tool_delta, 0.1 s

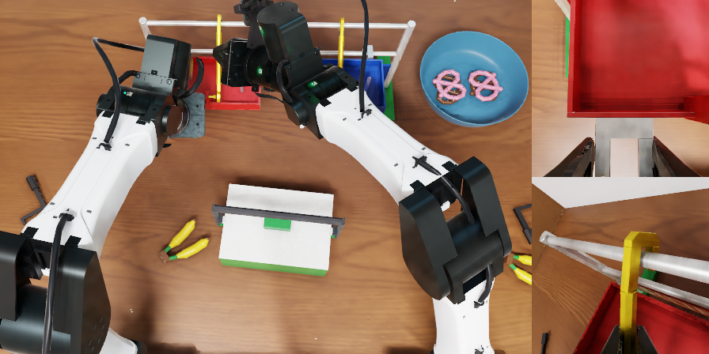R -77 717 464, -68 50 53, 72 59 37, 7. L -143 768 382, 1 90 45, 100 0 -2, 32. Camera 901, -1 94 33, 100 1 0

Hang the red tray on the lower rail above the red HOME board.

R500498502502500499493 L500500500500500500468
